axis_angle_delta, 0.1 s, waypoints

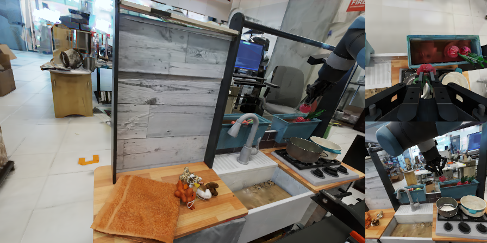R 735 -296 400, 37 -23 -90, -4 -97 23, 9. Camera 268 480 504, 84 -39 -37, -36 -92 15

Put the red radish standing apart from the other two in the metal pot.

position: -2.6 -1.2 -11.4; rotation: 0.17 0.98 -0.09 0.2; gripper: 0.0
